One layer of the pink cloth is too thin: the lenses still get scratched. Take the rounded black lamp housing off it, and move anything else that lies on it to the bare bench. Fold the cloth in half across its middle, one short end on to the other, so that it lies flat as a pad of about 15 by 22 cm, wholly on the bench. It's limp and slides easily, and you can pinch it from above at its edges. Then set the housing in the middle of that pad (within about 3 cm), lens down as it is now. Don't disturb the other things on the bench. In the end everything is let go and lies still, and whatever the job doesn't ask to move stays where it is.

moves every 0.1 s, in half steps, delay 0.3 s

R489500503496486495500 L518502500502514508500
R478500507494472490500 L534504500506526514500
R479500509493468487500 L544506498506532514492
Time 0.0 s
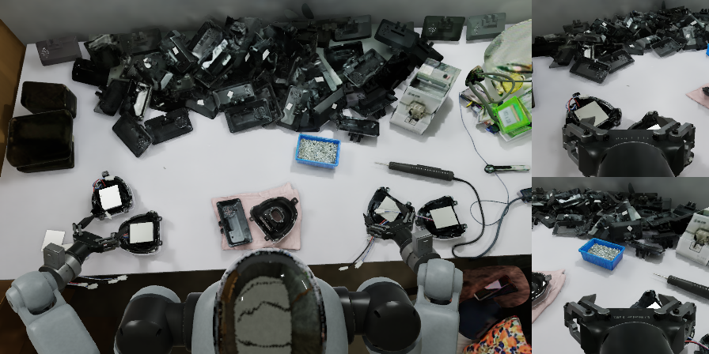C570 R583786328476560577595499531103e583744183 L385787320528560575594499466102e415754190

R478502507491468486500e604464539 L544506498505532516492e466466487
R477500508491468486500e607456546 L541508499507530517491e463460485
R477504506491468486500 L543508496505532516495
R477504506491468486500 L545508497505532516493
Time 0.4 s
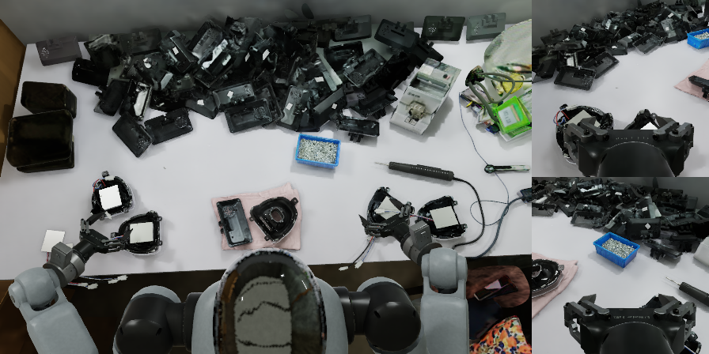C570 R578786329466565568588495548103e596741188 L392788320536560572586510449098e412752190

R477502506491468486500 L544506498507532517495
R477502508492468489500e588448574 L547506498505532516494e464468499
R477502508492468489500e584440581 L544506498507532517500e459462501
R479506505491468486500 L545506497507532517494
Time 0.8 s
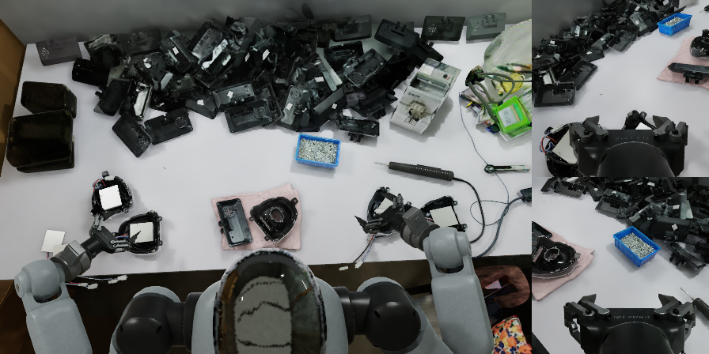C570 R573787330458572555573491567103e615734200 L400789320544561566570523432089e405746189

R477504506491468486500 L545506497505532516495
R476502507491468486500 L545504497505532516493
R477500508491466486500e556426604 L544506498508532515495e463474514
R477500508490466488500e547416609 L546504499508532515493e460472515
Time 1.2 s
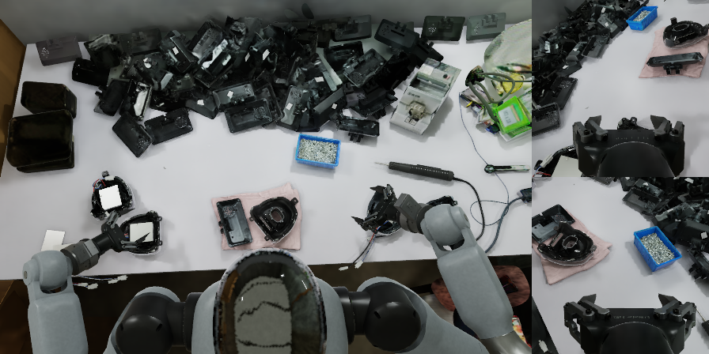C570 R568787331454579540555490583103e631723216 L409790320550565558549534420082e398741190

R480504508491468486500 L545506497505532516495
R481504506491468486500 L547504498507532517494
R482502508491468486500 L544504498507532517500
R484504509492468485500 L546502499508532515494
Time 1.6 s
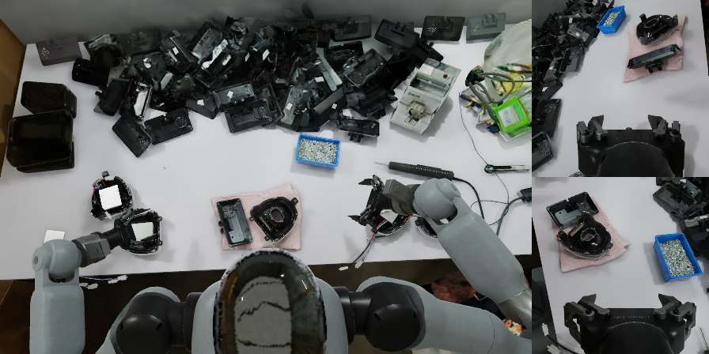C570 R562787332453585524532492594103e641709238 L417792319554568549525543413074e391737193

R484504509494468486500 L546502499508532515495
R481504506491468486500 L546504499507532517493e461480536
R481502510491468486500 L546502499507534517495e459478539
R491502509496482491500 L545504497506534514493
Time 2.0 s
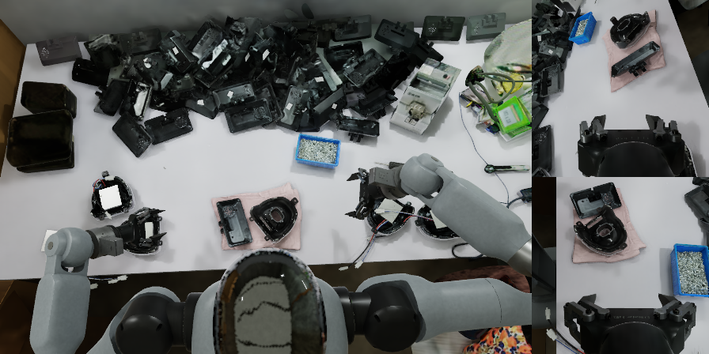C570 R557787333457590508509495600103e642689262 L426793319555573539498548412068e385734199

R500502504 L544504498508532515495
L544504498507532517494
L548502496508532515500
L547502498508532515494
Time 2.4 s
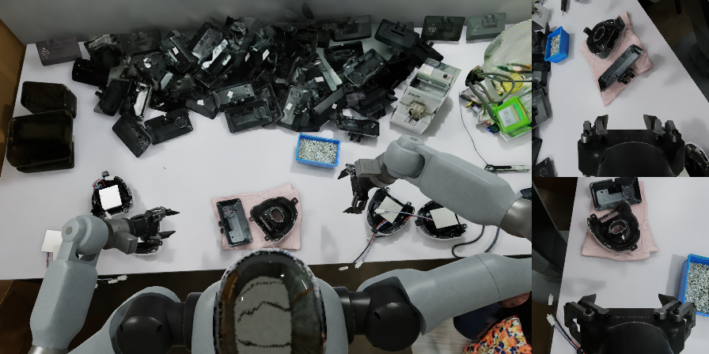C570 R554787335463593497492500600103e637676278 L434794318554579530472550418060e377731207

L547504498505532516495
L544502498507532517493
L543504496508532515495
L543504496506532514494
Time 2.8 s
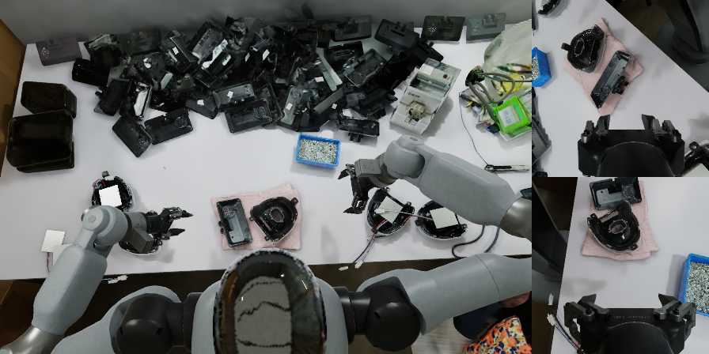C570 R554787335463593497492500600103e637676278 L442795318550584522448549430053e370726218

L542504497505532516500
L524502497503520511500
L519504494504516509495
L524504497503520511495
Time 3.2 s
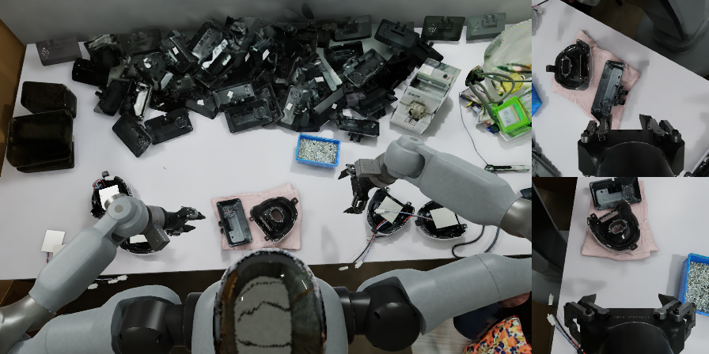C570 R554787335463593497492500600103e637676278 L451796318544589515428545447046e363718234

L533500497502520508500
L521498502504510505500
L516500500503510504500
L514500499503512504500e506516519
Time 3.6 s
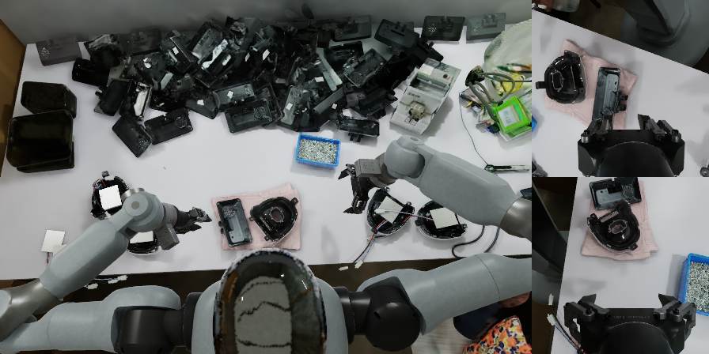C570 R554787335463593497492500600103e637677278 L455798317538592512418539459041e362720244

L516500500503510504500e502508522
L512500499502508505500
L513500498503508504500
L512500499503508504500
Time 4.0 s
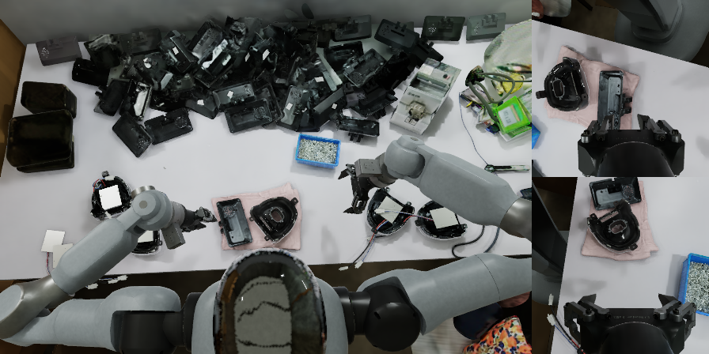C570 R554787335463593497492500600103e637677278 L458798317536593511414537466040e365727248

L513502498501510503500
L510500498502506501500e499494520
Le493484512
hold
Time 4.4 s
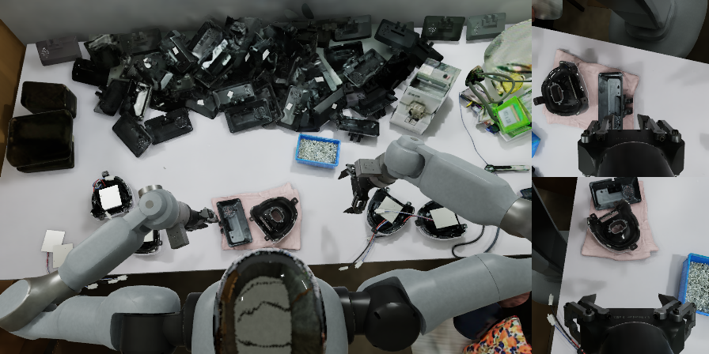C570 R554787335463593497492500600103e637677278 L460798317533594510411535471040e366730251

hold
hold
hold
hold
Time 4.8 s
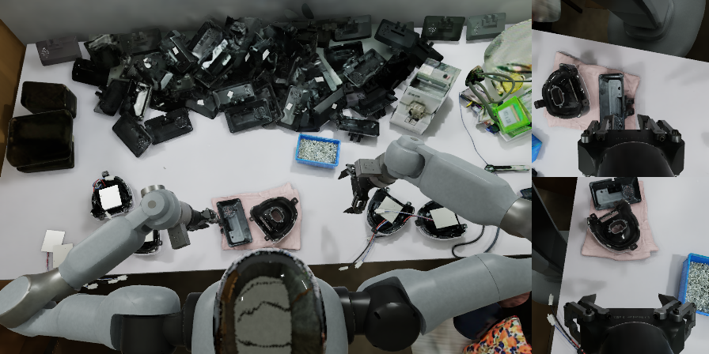C570 R554787335463593497492500600103e637677278 L461798317533594510410535473040e366730252

L514520494
L529540488499498502500
L533552486
L522556496e515526510
L513548500e508510511
L509538500
L506524501498500499491
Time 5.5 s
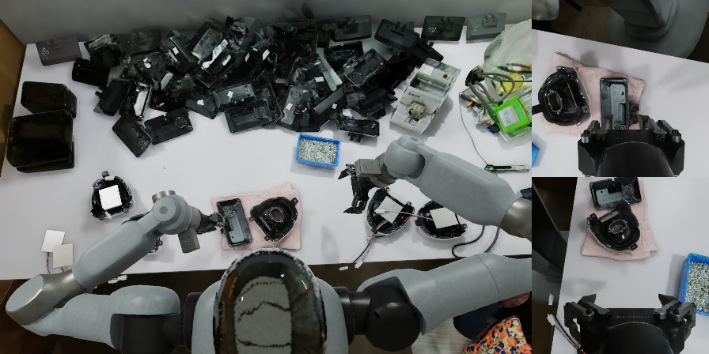C570 R554787335463593497492500600103e637677278 L466806316532594511410534473040e370737253

L503516499498500499491
L500508500500500500463
L501504498498500499468e497494505
L501504498498500499481e496494507
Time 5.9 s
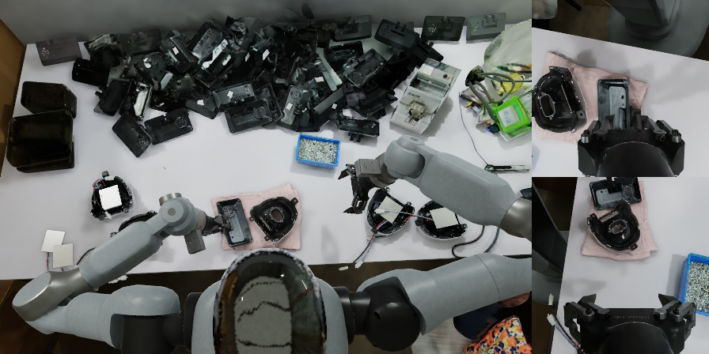C570 R554787335463593497492500600103e637677278 L468812317533594510410534472035e371739254

L497504501
hold
hold
L497464501
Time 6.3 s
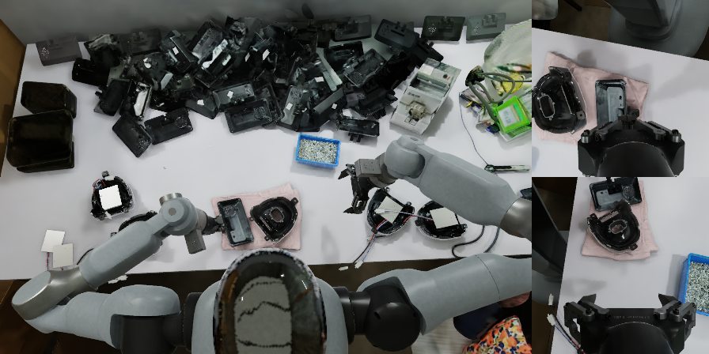C570 R554787335463593497492500600103e637677278 L468812316533594510410535472002e371739255

L496426503
L498416529
L494432542
L487462559e497478544
L482484572e499480545
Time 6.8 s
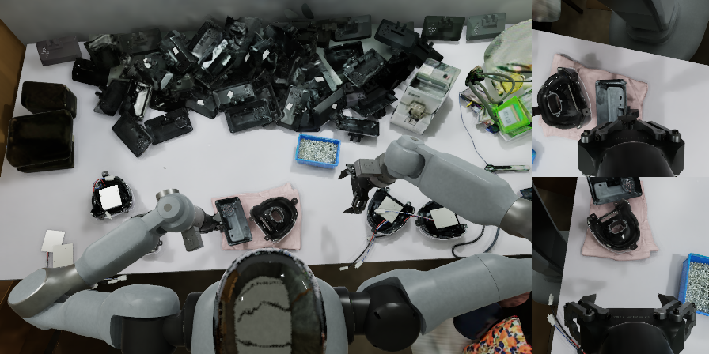C570 R554787335463593497492500600103e637677278 L467804317533594509410534471002e370736257

L478496572
L480498571
L480500571
L478502572e504484543
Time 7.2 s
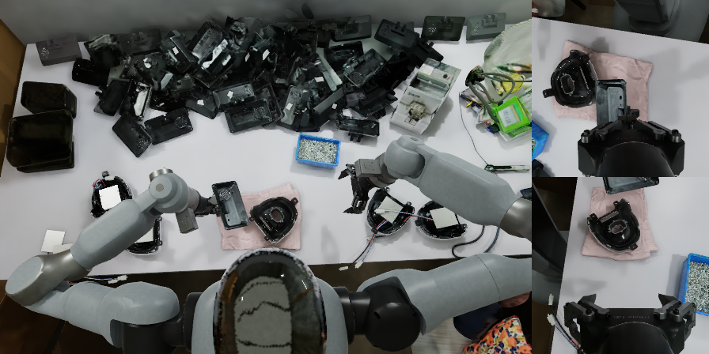C570 R554787335463593497492500600103e637677278 L465797328533594510410534472002e370733265

L486502547e496470534
L483500550
L484500560
L479500573
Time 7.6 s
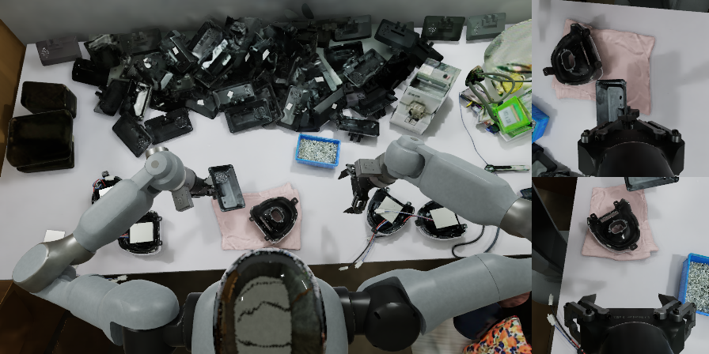C570 R554787335463593497492500600103e637677278 L461797342533594510410535472002e372734272

L486502547e502476530
L486502547e500470534
L479502561
L479502573500500500499
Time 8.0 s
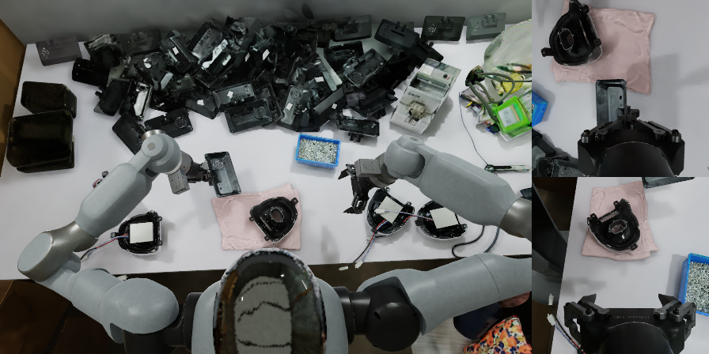C570 R554787335463593497492500600103e637677278 L458797353533594510410535472002e374733278

L485502544
L488518539e505480525
L488532544e507480529
L484526534
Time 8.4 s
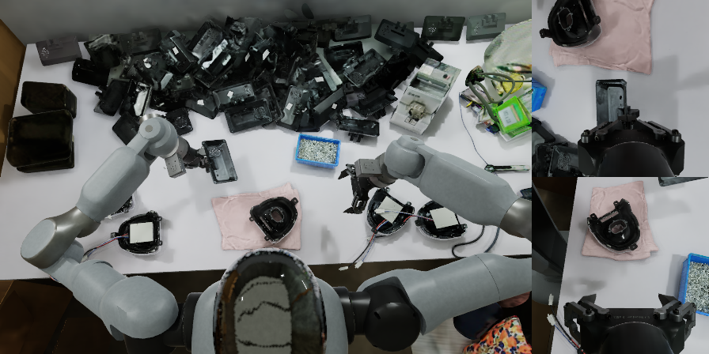C570 R554787335463593497492500600103e637677278 L455797365533594510410534473002e376730285

L494530515
L501532507
L500536500e502494505
L501528503e499490506
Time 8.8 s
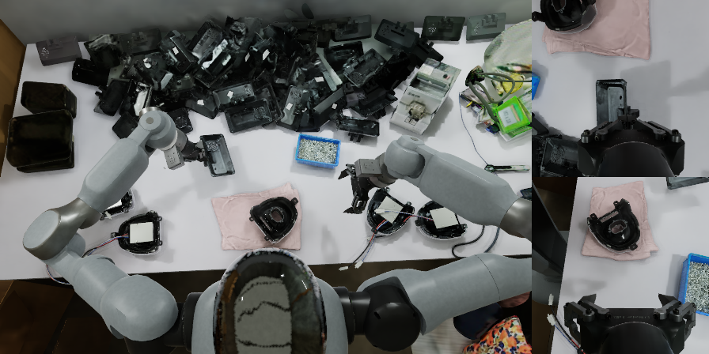C570 R554787335463593497492500600103e637677278 L452802372533594510410534472002e377728289

L497520505
L501510503
L503510499
L503512499
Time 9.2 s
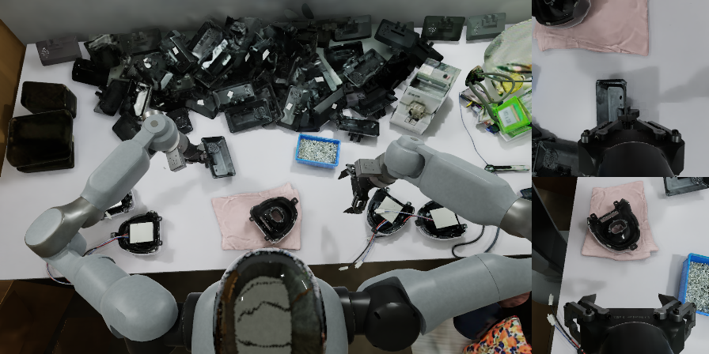C570 R554787335463593497492500600103e637677278 L452809372533594510410534472002e378728290

L501512498e497488505
L503510499e496484507
L499508502
L500508500
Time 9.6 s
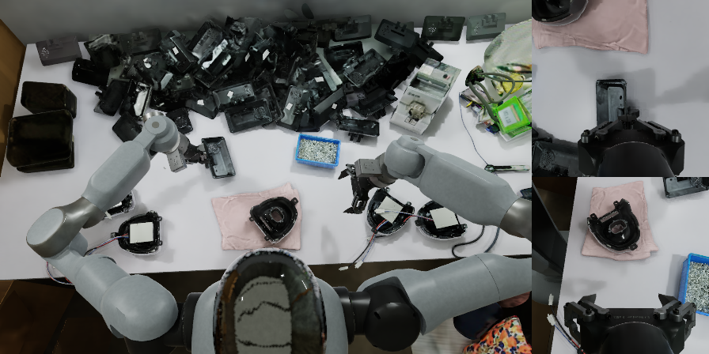C570 R554787335463593497492500600103e637677278 L452811373533594510410534472002e378729290

L502506501
L503504499
hold
hold
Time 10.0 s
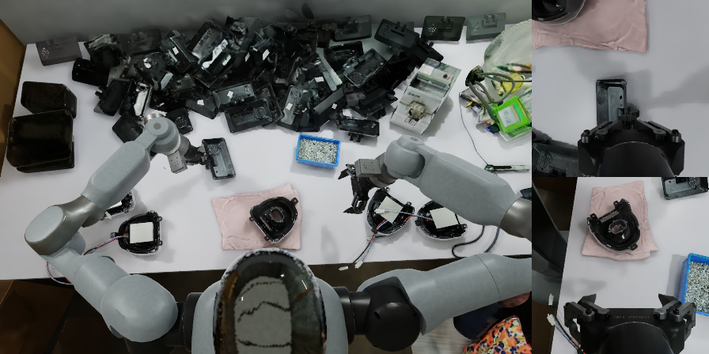C570 R554787335463593497492500600103e637677278 L452813373533594510410534472002e378727290

hold
L503502499500502500535
L501502498500502500535
L501500498500500500527
L500500500500500500509
hold
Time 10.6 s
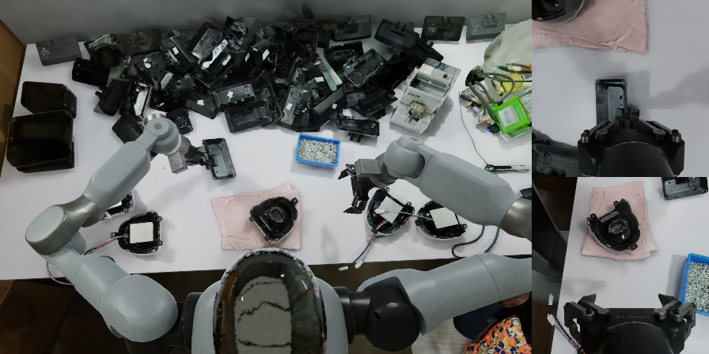C570 R554787335463593497492500600103e637677278 L452813373533594510410534473019e378727291

hold
hold
hold
L487462495
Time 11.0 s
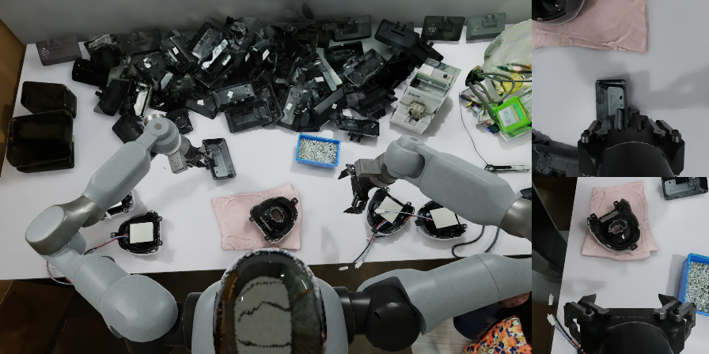C570 R554787335463593497492500600103e637677278 L453813373533594510410534473036e377727290

L475424491
L489414492502498501500
L510428481499498502500
L538458466494496503506
L553478465490494506506
L559490461490496506500
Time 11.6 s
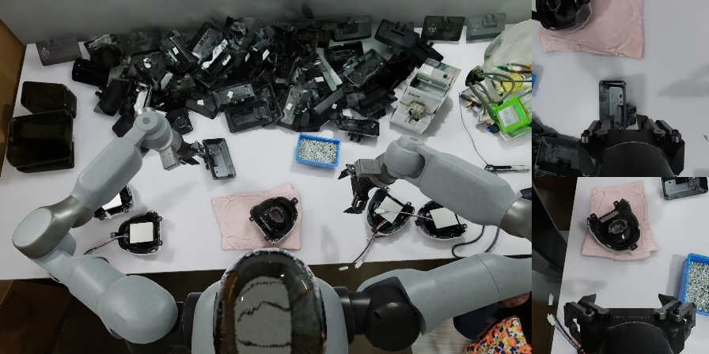C570 R554787335463593497492500600103e637677278 L450801370532594508410533471036e375722289

L555492464491494504506e515486531
L559494461491494504505e518480534
L560494459490494506500
L538496475494498503500
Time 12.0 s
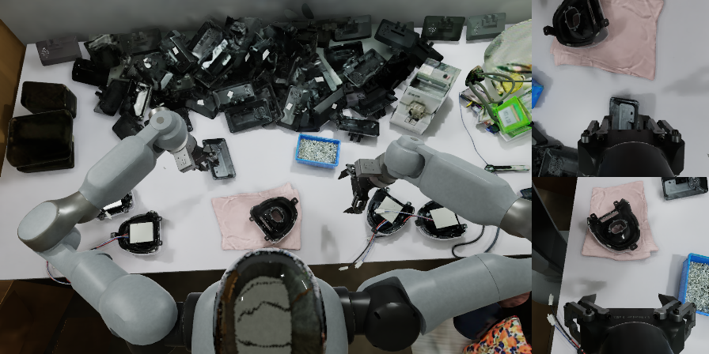C570 R554787335463593497492500600103e637677278 L459797362528596503411527464042e377722293

L537496477495496504506
L547498466493492505505e521478536
L566496456489496503500e530472545
L532496478494498503500
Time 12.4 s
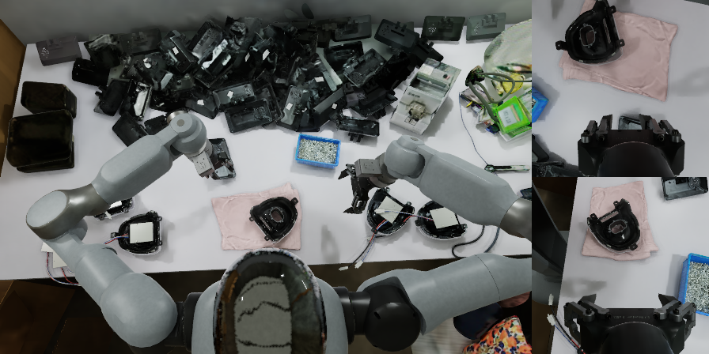C570 R554787335463593497492500600103e637677278 L469796356525597498412522459047e381720300

L535496478494496503506
L547496466492492507506e532480537
L563496459490494506500e543474548
L534498479495498504500
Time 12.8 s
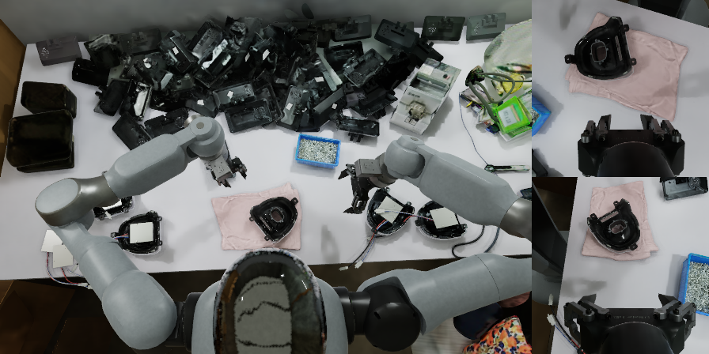C570 R554787335463593497492500600103e637677278 L479796349523597493413517454052e386717306

L532498478494496503505
L546498468491492504505e538476536
L555496464491494504500e546468541
L530498482495496504500
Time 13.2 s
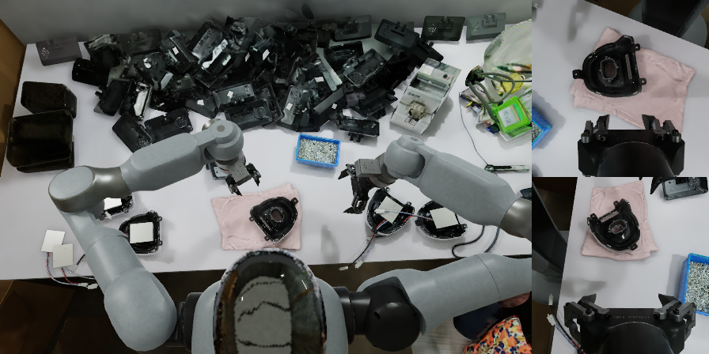C570 R554787335463593497492500600103e637677278 L488795342519597488414511450057e393714313

L526498485495496504505
L527498483495494504505e531472523
L529498484496496503500e528462524
L517500493498496504500
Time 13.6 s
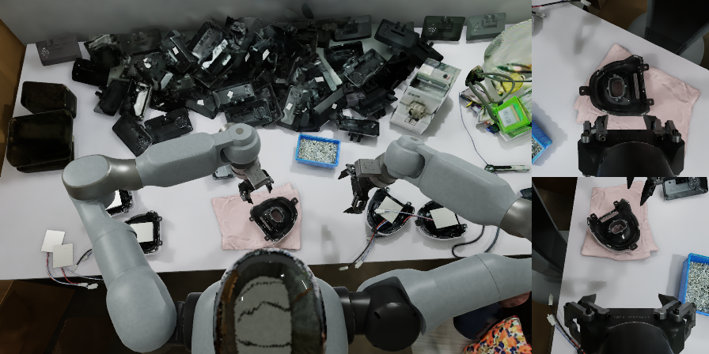C570 R554787335463593497492500600103e637677278 L497795336517597483416506446061e400710319

L515500492
L513498493497498501500e517472511
L510498494e516464513
L505500503501498503500
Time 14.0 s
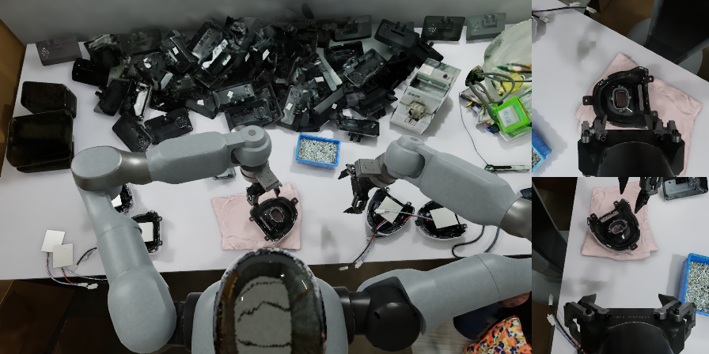C570 R554787335463593497492500600103e637677278 L502795333516597481417503444065e405706323

L508500498
L509500496499498502500
L509500496e516472508
L505500498e514466508
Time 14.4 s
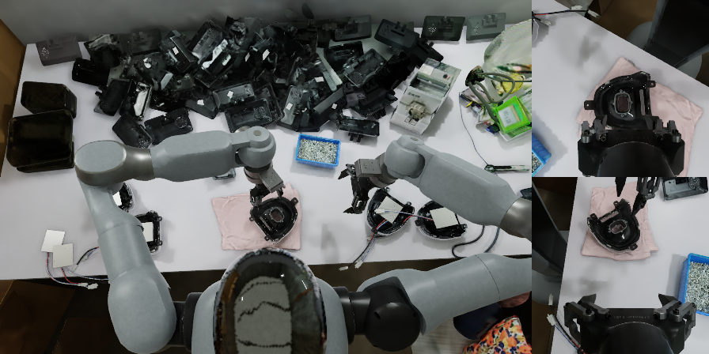C570 R554787335463593497492500600103e637677278 L504794331516597480418501443065e408701325

L500498504
hold
hold
hold
